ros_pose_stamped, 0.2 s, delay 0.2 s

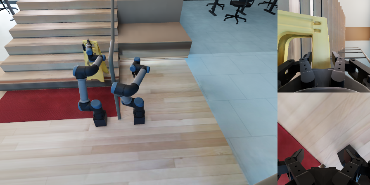R 329 -245 456, -2 1 -100, -66 -75 0, 85. L 801 381 747, 98 19 0, 0 -1 100, 45. Camera -1159 -170 1700, 70 -5 -71, -7 -100 0
right_pose: {position: {x: 0.3291, y: -0.2450, z: 0.4560}, orientation: {x: -0.935, y: 0.355, z: 0.010, w: 0.003}}
right_gripper: {position: 0.0849}
left_pose: {position: {x: 0.8010, y: 0.3806, z: 0.7469}, orientation: {x: 0.453, y: 0.544, z: 0.547, w: 0.448}}
left_gripper: {position: 0.0449}

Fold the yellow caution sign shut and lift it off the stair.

right_pose: {position: {x: 0.3290, y: -0.2450, z: 0.4559}, orientation: {x: -0.935, y: 0.355, z: 0.010, w: 0.003}}
left_pose: {position: {x: 0.8018, y: 0.3808, z: 0.7475}, orientation: {x: 0.452, y: 0.544, z: 0.547, w: 0.448}}
left_gripper: {position: 0.0002}
